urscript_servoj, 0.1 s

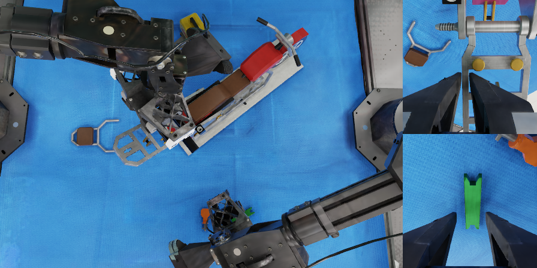R joints 29 33 -3 0 74 -1, -202 -102 25, 13 -22 -97, 86 50 0, 26. L joints 2 14 -4 -10 91 -37, -21 80 178, -17 19 -97, -77 -64 1, 6. Camera -141 5 675, 19 -3 -98, 1 -100 4
servoj([0.5080, 0.5783, -0.0446, 0.0027, 1.2918, -0.0173]) # right
rq_move(151) # right
servoj([0.0274, 0.2481, -0.0655, -0.1659, 1.5818, -0.6406]) # left
rq_move(233) # left

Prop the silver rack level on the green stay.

servoj([0.5044, 0.5963, -0.0531, 0.0025, 1.2781, -0.0189]) # right
rq_move(146) # right
rq_move(255) # left
